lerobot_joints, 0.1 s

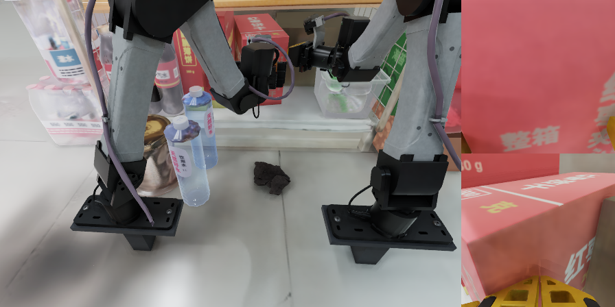R joints 2 113 54 54 -51 -3, 473 -102 162, 60 80 -5, 80 -60 -2, 0. L joints -44 117 51 60 -42 -4, 430 -15 134, 100 -4 -7, -4 -100 0, 94. Camera -264 5 410, 74 8 -67, 8 -100 -4
{"right_j1.pos": 2.4, "right_j2.pos": 113.1, "right_j3.pos": 53.7, "right_j4.pos": 54.1, "right_j5.pos": -50.9, "right_j6.pos": -3.3, "right_grip.pos": 0, "left_j1.pos": -44.3, "left_j2.pos": 117.1, "left_j3.pos": 51.4, "left_j4.pos": 59.6, "left_j5.pos": -42.1, "left_j6.pos": -4.4, "left_grip.pos": 100}

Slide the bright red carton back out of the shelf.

{"right_j1.pos": 2.6, "right_j2.pos": 110.4, "right_j3.pos": 51.7, "right_j4.pos": 54.5, "right_j5.pos": -55.2, "right_j6.pos": -3.8, "right_grip.pos": 0, "left_j1.pos": -46.9, "left_j2.pos": 113.7, "left_j3.pos": 48.8, "left_j4.pos": 60.2, "left_j5.pos": -40.2, "left_j6.pos": -4.7, "left_grip.pos": 100}
